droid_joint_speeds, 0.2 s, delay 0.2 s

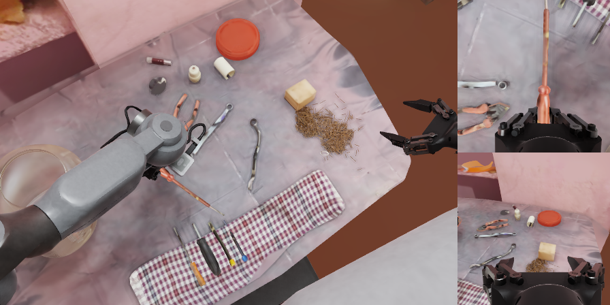R joints 84 -73 -86 116 5 -29 -80, 301 -448 257, 75 33 -56, 40 -92 -1, 89. L joints -11 -71 76 -80 23 8 68, 481 40 71, 13 7 -99, -47 88 0, 21. Camera 124 30 1110, 29 -15 -95, -45 -89 0

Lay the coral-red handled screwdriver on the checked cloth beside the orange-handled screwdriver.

[0.00, 0.00, 0.00, 0.00, 0.00, 0.00, 0.00, 0.00, 0.04, 0.04, -0.10, 0.00, -0.22, 0.16, 0.07, 1.00]
